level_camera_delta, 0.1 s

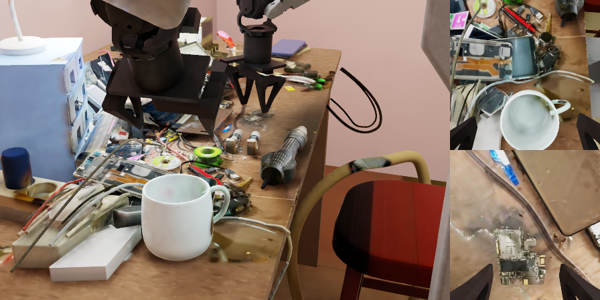R 61 410 1195, -3 100 0, -64 -2 77, 59. L -62 268 707, 12 85 51, 97 1 -25, 89. Camera 439, 0 40 92, 100 0 0

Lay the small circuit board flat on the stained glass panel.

R510520500500501498501 L500500500
